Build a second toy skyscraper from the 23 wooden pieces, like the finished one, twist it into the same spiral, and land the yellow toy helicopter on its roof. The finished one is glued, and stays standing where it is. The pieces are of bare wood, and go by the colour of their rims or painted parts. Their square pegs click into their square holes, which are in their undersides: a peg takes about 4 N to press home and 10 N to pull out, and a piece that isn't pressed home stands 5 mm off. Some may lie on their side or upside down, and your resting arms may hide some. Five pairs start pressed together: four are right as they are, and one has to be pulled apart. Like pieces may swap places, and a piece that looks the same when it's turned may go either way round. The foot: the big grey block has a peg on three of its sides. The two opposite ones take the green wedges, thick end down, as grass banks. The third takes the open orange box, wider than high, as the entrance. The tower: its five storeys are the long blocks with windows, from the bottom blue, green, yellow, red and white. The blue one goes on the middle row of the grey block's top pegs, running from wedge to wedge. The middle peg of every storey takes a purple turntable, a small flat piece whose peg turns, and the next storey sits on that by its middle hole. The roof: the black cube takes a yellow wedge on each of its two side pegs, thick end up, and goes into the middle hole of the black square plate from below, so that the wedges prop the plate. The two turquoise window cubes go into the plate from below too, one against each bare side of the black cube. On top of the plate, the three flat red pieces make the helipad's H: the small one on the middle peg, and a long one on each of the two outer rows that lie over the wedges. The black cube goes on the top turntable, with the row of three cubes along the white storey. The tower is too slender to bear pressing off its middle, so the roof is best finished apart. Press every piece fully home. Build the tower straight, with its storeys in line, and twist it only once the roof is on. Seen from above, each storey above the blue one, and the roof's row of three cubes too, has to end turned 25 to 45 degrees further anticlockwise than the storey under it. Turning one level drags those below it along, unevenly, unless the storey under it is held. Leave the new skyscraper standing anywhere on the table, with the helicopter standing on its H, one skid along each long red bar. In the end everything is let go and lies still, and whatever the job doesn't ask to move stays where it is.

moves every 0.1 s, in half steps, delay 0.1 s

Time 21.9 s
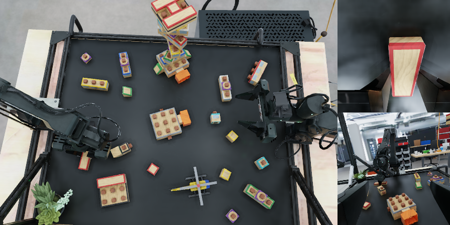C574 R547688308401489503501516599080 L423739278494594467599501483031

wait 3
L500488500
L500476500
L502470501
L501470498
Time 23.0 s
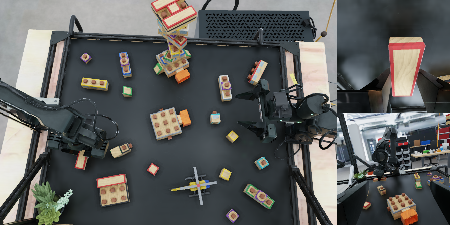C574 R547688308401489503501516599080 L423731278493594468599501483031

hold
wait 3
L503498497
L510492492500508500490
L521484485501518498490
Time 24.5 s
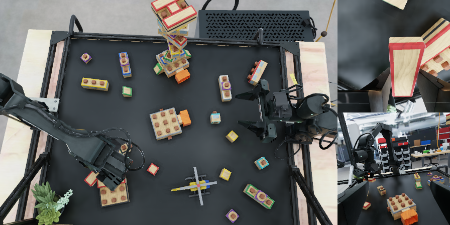C574 R547687308401489503501516599080 L440723262480595477575500434031

L540506440500552500490
L536510441500550500490
L529514445499548502490
L523518452499544502490
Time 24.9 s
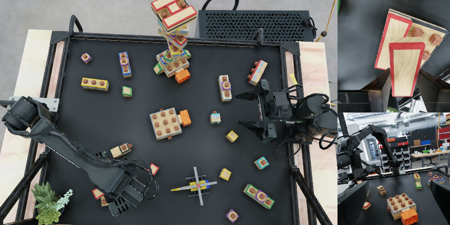C574 R547687308401489503501516599080 L448725250473595486547500412031

L515520458499538502490
L511516466498532501490
L508512475498524501490
L504508485499514502490
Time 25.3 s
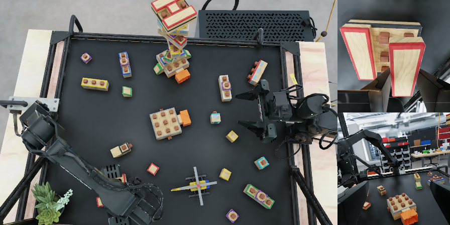C574 R547687308401489503501516599080 L451729242468595493523500403031

L502504494
hold
hold
hold
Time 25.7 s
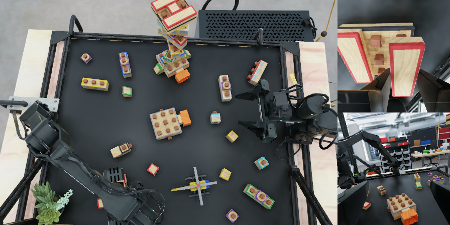C574 R547687308401489503501516599080 L451730241467594494519500402031

hold
L501504502
L499508502
L500510500
L498508499
L498510501
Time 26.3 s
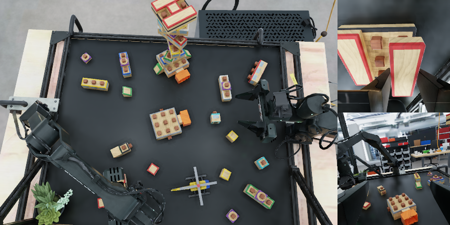C574 R547687308401489503501516599080 L451731241467594494519500402031

L498512501
L499506502
L499504502
L500504500
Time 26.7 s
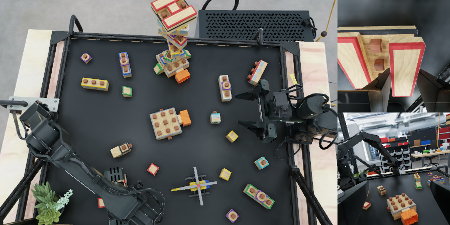C574 R547687308401489503501516599080 L451733241467594494519500402031

L500506500
L500506500
L500508500
L500508500
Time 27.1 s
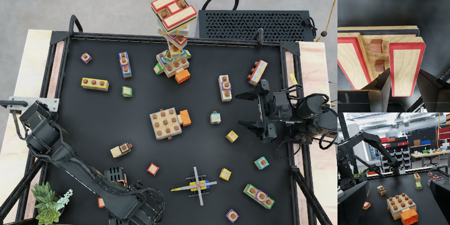C574 R547687308401489503501516599080 L451733241467594494519500402031

L498508499
L498508499
L498506499
hold
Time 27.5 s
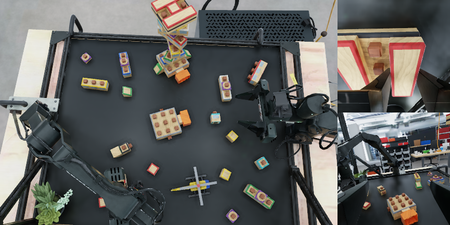C574 R547687308401489503501516599080 L451734241467594494519500402031

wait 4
L500506500
L500510500
L498512499
L500512500
L499512502
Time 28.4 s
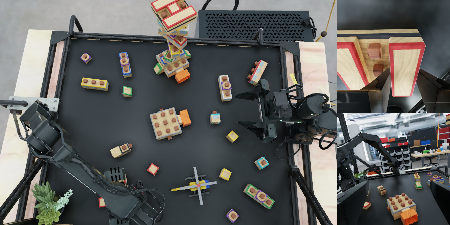C574 R547687308401489503501516599080 L451735241467594493520500402031

L498514501
L498512501
L498510501
L498508501
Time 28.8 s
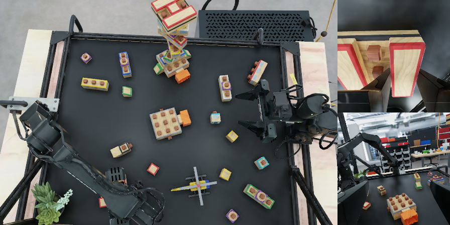C574 R547687308401489503501516599080 L451736241467594493520499402031

L498500501
L498492501
L498494501
hold
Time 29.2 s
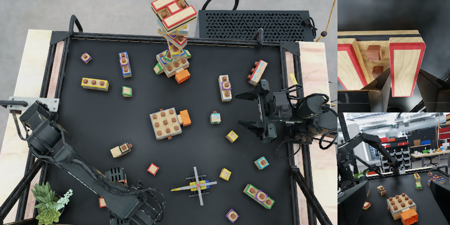C574 R547687308401489503501516599080 L451736241467594493520500402031

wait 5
L501500498500500500514
hold
hold
L500500500500500500493
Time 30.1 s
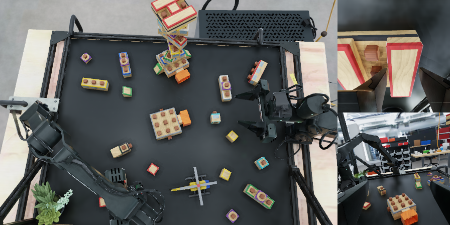C574 R547687308401489503501516599080 L451736241467594494519500402042

L500500500500500500491
L500500500500500500494
hold
hold
